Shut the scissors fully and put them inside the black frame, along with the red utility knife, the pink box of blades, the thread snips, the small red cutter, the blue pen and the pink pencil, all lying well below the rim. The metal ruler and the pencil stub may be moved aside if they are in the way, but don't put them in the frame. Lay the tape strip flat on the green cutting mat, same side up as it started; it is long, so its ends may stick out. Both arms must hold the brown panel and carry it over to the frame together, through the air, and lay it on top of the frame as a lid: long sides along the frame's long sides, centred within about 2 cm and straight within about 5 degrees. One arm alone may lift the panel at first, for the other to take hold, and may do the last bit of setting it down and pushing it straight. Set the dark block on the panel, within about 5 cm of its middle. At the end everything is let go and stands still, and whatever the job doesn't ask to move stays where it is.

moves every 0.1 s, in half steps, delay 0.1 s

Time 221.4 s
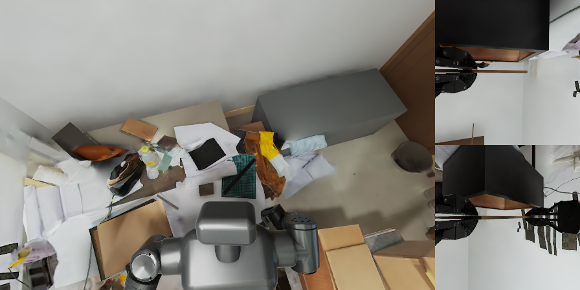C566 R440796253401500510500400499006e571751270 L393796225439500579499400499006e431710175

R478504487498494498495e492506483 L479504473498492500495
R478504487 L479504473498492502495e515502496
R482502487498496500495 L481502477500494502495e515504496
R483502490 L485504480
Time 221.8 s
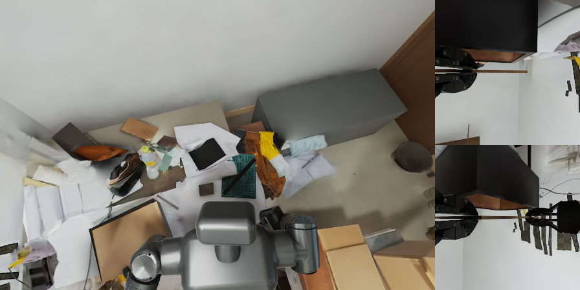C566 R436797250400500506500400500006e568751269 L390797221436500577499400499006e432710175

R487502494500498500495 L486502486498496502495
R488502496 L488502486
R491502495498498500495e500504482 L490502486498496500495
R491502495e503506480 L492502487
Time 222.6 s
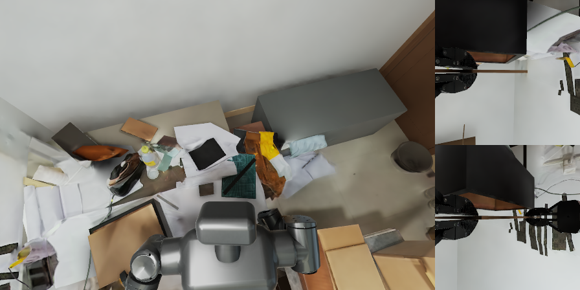C566 R433797248400501502499400500006e566752266 L388797217434500575500400499006e433711175

Re501502490 L496500497
L496502497
L496502497
L496502497
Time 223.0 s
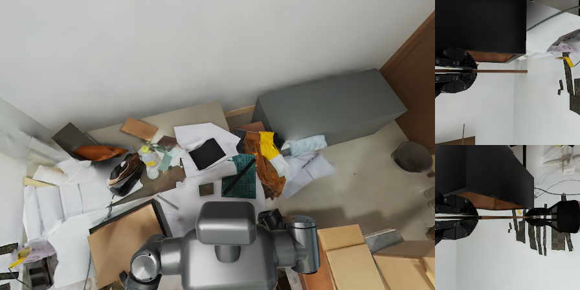C566 R432797248400501502499400500006e567752266 L387797217434499575500400499006e433711175

L497502495
L497502495
L498500498
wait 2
R500500502500502500517
R500500502500502500517
R500500502500500500515
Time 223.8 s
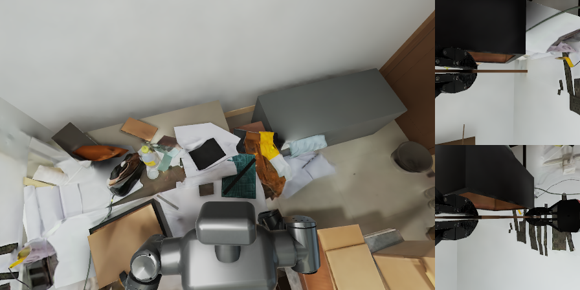C566 R432796248400500503500400500016e567752265 L387798217433500574500400500006e433712175

R502504500500500500506
R502506498
R502506498
R500504498
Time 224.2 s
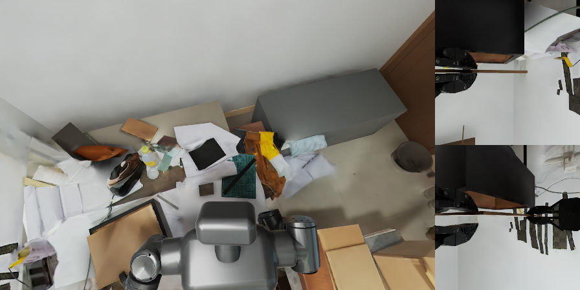C566 R432796248400500503500400500022e568752266 L387798217433500574500400500006e433711175

R500504498
R527504512
R553502525
R570504538
R568500535
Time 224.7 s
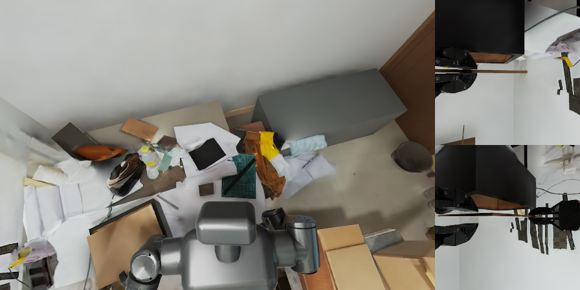C566 R440797252400500503500400500022e574751268 L387798217433500574500400500006e433712175

R547500525
R547500525501504496500e549490499 L500512502
R557498528499508496500e559486494 L498524502
R570502534499510496500 L499532504
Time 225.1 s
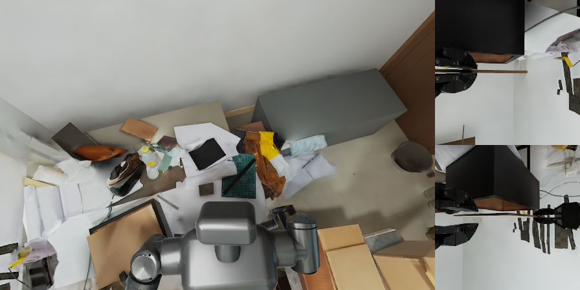C566 R451797258400502506498400500022e584748270 L387800217433499574500400500006e433714176

R568500533499510496500 L500530502
R568498533499510496500 L500526502
R570498534499510496500 L500524502
R547500525501506496500 L502516500
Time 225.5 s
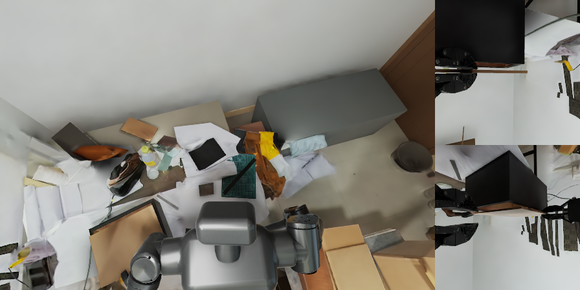C566 R465797264401505513495400502022e596744269 L387805218433499574500400500006e433719179

R547500525501506496500 L502510500
R557496530499508496500 L500508498
R570500536499510494500 L500510500
R547498525501508496500 L500508500
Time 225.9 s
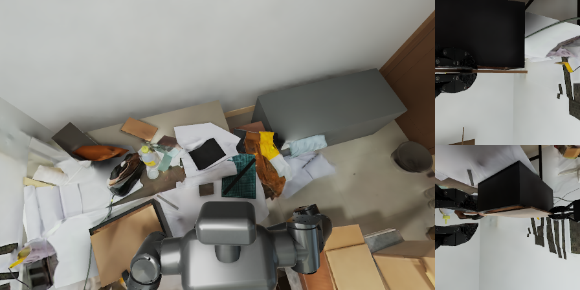C566 R475797269402508518492400503022e604740269 L387806217433499574500400500006e434721180

R547500525501508496500 L502508500
R557498528499508496500 L502508500
R570502534499510494500 L502508500
R547498525500508498500e532478486 L500506500
